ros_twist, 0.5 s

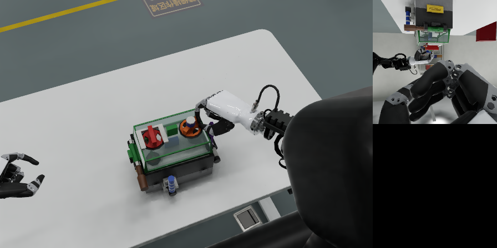R 460 -67 168, 16 86 -48, 87 11 48, 0, tips -66 121 182, -75 150 201, -73 119 151, -92 124 140, -112 129 130. L 439 322 244, 14 -95 -27, 99 15 0, 30, tips 49 113 185, 52 179 195, 53 126 143, 74 131 135, 94 134 126. Camera -26 173 968, 51 -22 -83, -39 -92 0

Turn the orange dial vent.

right_twist: {linear: {x: 0.016, y: 0.005, z: 0.001}, angular: {x: 0.01, y: 0.00, z: 0.19}}
right_gripper: {position: 0.000}
right_thumb: {thumb_x: 0.000, thumb_y: 0.000, thumb_z: 0.000}
right_index: {index_x: 0.000, index_y: 0.000, index_z: 0.000}
right_middle: {middle_x: 0.000, middle_y: 0.000, middle_z: 0.000}
right_ring: {ring_x: 0.000, ring_y: 0.000, ring_z: 0.000}
right_little: {little_x: 0.000, little_y: 0.000, little_z: 0.000}
left_twist: {linear: {x: 0.000, y: 0.000, z: 0.000}, angular: {x: 0.00, y: 0.00, z: 0.00}}
left_gripper: {position: 0.035}
left_thumb: {thumb_x: 0.000, thumb_y: 0.000, thumb_z: 0.000}
left_index: {index_x: 0.000, index_y: 0.000, index_z: 0.000}
left_middle: {middle_x: 0.000, middle_y: 0.000, middle_z: 0.000}
left_ring: {ring_x: 0.000, ring_y: 0.000, ring_z: 0.000}
left_little: {little_x: 0.000, little_y: 0.000, little_z: 0.000}
